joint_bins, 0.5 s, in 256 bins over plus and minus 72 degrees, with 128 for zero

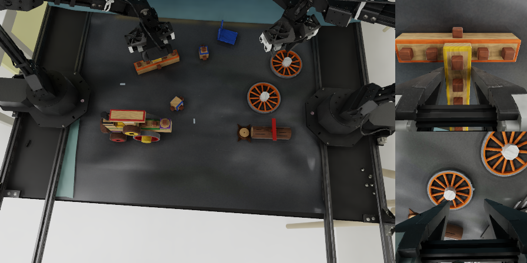R joints -32 -15 30 0 75 33, 142 -237 170, 0 0 -100, 42 -91 0, 42. L joints 31 9 26 0 54 96, 185 164 59, 0 0 -100, -42 91 0, 31. Camera -307 -14 811, 27 1 -96, 7 -100 1

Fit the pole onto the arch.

128 128 128 128 128 128 166 128 131 130 128 124 128 0
